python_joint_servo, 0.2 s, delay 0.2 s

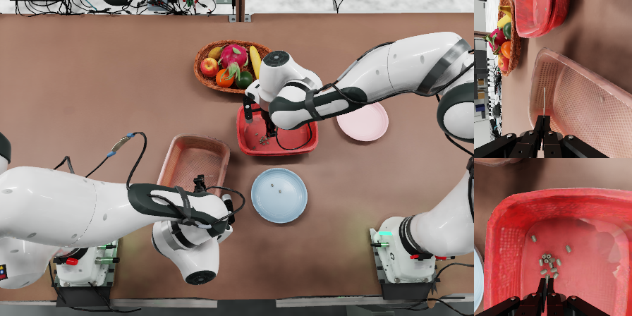R joints 13 31 35 -114 -15 132 -38, 371 -98 67, -16 -2 -99, 98 9 -16, 5. L joints -78 6 -15 -146 67 115 -61, 179 139 138, 82 8 -57, -57 -6 -82, 4. Camera -89 23 1049, 35 0 -94, -1 -100 0
right.servo_j([0.231, 0.538, 0.613, -1.997, -0.265, 2.296, -0.667])
right.gripper.move(0.005)
left.servo_j([-1.356, 0.104, -0.257, -2.554, 1.165, 2.002, -1.068])
left.gripper.move(0.004)

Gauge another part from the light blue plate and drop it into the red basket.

right.servo_j([0.218, 0.500, 0.613, -2.050, -0.267, 2.326, -0.674])
right.gripper.move(0.021)
left.gripper.move(0.000)
